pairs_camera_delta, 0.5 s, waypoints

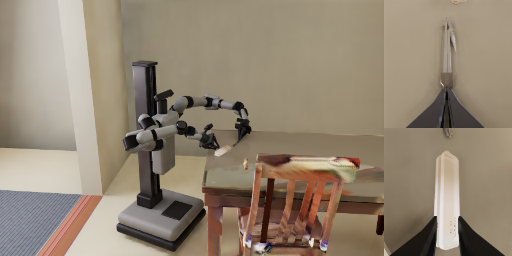R 143 112 1971, 71 51 48, 67 -30 -68, 23. L 305 70 2165, -33 88 -35, -89 -16 44, 3. Base. Camera 1565, 0 -94 -34

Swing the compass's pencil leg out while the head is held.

R: position x=+40 y=-29 z=+26 rotation rx=+14.5 ry=-5.0 rz=+8.1 grip=-3 | L: position x=+0 y=+0 z=+0 grip=-3 | base forward=+0 left=+0 turn_left=+0.0
